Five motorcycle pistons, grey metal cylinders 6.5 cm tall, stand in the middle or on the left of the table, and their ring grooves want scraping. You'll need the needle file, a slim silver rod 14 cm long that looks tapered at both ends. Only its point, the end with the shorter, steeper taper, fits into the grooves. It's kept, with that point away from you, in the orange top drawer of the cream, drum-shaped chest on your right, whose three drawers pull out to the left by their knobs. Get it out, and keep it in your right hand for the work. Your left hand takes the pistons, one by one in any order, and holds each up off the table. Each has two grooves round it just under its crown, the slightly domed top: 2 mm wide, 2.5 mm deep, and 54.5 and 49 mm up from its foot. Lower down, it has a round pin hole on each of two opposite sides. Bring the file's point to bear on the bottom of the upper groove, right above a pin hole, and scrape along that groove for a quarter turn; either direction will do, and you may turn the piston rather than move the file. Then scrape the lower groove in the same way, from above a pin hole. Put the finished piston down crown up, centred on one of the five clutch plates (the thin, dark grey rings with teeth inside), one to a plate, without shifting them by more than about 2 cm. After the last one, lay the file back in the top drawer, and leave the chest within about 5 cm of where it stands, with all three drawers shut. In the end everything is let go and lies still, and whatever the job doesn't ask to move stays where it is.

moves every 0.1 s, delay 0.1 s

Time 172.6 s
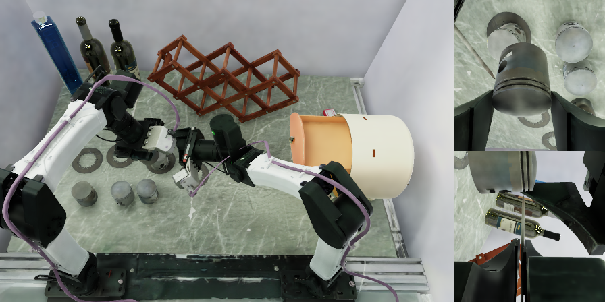C558 R466683372406528521470405494002 L449690367535593508477517404058

L500500498
L500500497
L500500496
L500501496
L500503496
L500504496
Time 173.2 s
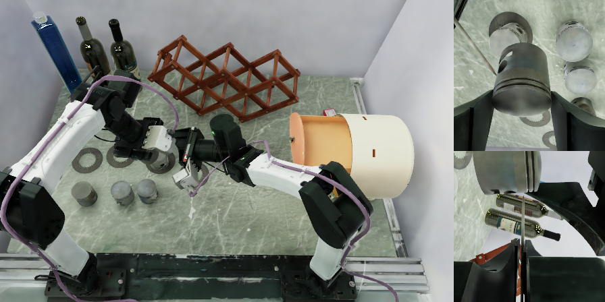C558 R466683372406528521470405494002 L449689366536593510477519404058

L500505497
L500505497
L500505497
L500504497
L501503498
L501502499
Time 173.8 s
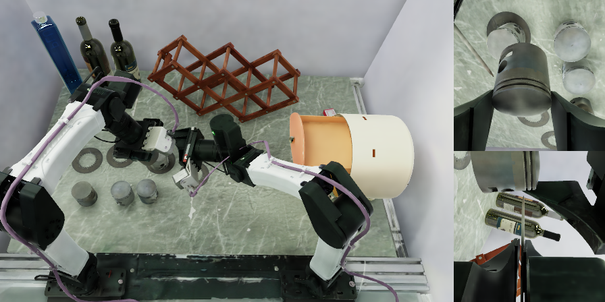C558 R466683372406528521470405494002 L449690366536593509477518404058

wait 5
L501500502503507500490
L502499504505513501490
L503499506508519501490
L503497508510523502490
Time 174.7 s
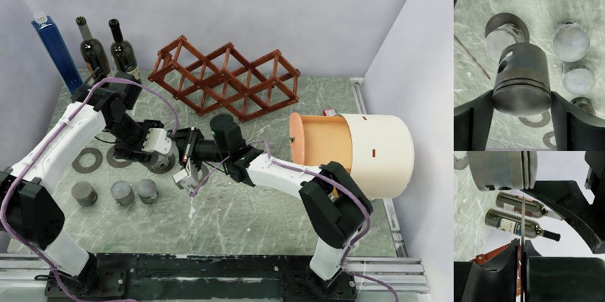C558 R466683372406528521470405494002 L449690366535593508473518405058

L504497508510523502490
L504496508509521501490
L504497507508517501490
L504499506507514500490
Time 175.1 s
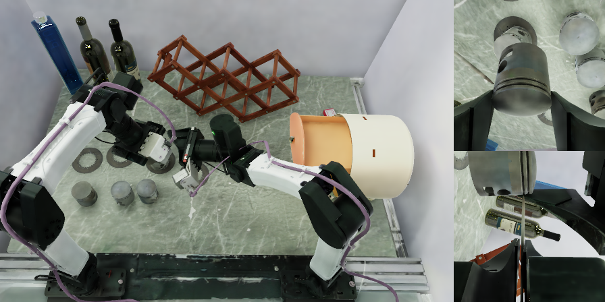C558 R466683372406528521470405494002 L449690367535593507456523413058

L504500506506512500490
L504500506506511500490
L504497507506511500490
L504496507506510500490
